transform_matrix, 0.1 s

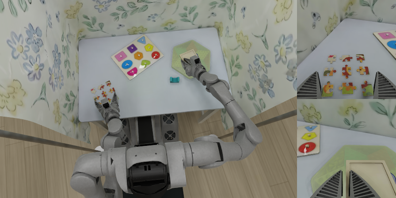R 611 -299 42, 75 25 -61, 31 -95 0, 15. L 387 226 77, 73 27 -62, 34 -94 0, 119. Camera -11 -11 1272, 29 -2 -96, -10 -99 -1
right matrix: 0.582 0.312 0.751 0.611 0.192 -0.950 0.246 -0.299 0.790 0.001 -0.613 0.042; gripper: 0.015
left matrix: 0.584 0.344 0.735 0.387 0.210 -0.939 0.273 0.226 0.784 -0.005 -0.621 0.077; gripper: 0.119

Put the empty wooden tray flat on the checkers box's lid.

right matrix: 0.581 0.312 0.752 0.604 0.193 -0.950 0.245 -0.302 0.791 0.003 -0.612 0.071
left matrix: 0.584 0.344 0.735 0.387 0.211 -0.939 0.272 0.226 0.784 -0.004 -0.621 0.077; gripper: 0.120
